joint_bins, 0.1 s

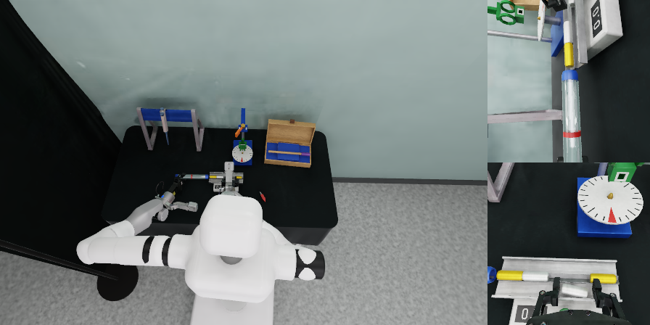R joints 18 -2 -53 -91 50 34 -68, 454 65 72, 76 5 -64, 6 -100 0, 43. L joints -2 66 47 -94 23 8 24, 452 314 53, 92 -27 -29, -31 -1 -95, 24. Camera -157 -39 1333, 49 3 -87, 8 -100 1

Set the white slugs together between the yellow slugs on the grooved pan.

128 128 128 128 128 128 128 160 128 128 128 128 128 128 128 18
